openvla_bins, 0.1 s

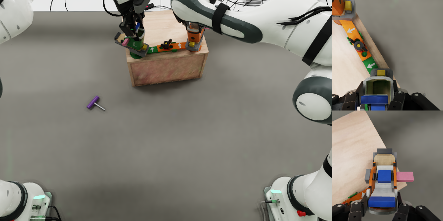R 107 -315 914, 17 30 94, 92 28 -26, 49. L -102 -288 895, 22 54 81, -35 82 -45, 49. Camera 1028, 2 -40 -92

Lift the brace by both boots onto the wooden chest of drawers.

128 128 128 128 128 128 25 128 128 128 128 128 128 25
